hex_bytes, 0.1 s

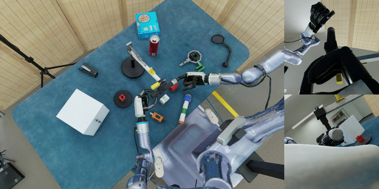R 201 786 289, -92 -19 -34, -38 65 66, 68, tips -28 83 126, -43 136 141, -31 76 72, -48 78 65, -63 79 55. L 65 758 235, 79 -33 52, -58 -9 81, 27, tips 9 95 114, 31 116 139, 29 79 84, 44 75 72, 59 76 62. Camera 920, 0 96 30, 100 0 0

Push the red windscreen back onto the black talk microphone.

7EA8A28128116DD7214A0800800800800800800800800800800800800800800800800800800800800800FF6800800800800800800800800800800800800800800800
